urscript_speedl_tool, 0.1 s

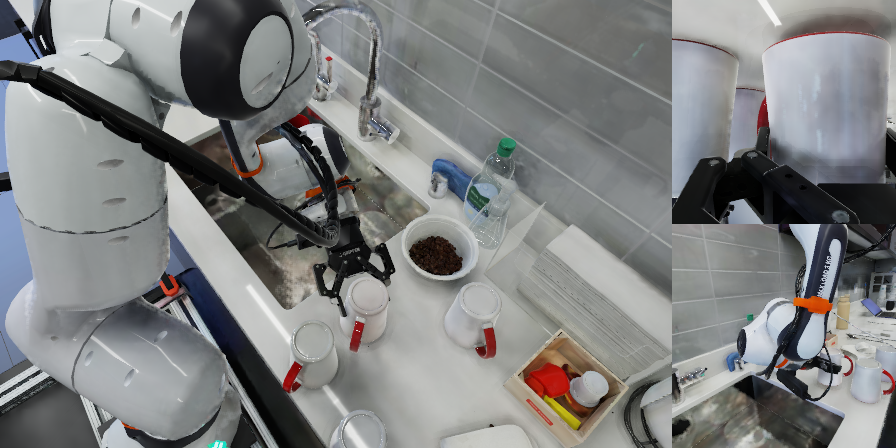R 54 732 334, 31 44 -84, 94 1 35, 79. Camera 805, 0 82 58, 100 0 0

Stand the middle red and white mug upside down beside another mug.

speedl(in_tool([0.000, 0.000, 0.000, -0.01, 0.02, -0.02]), a=5)
rq_move(142)
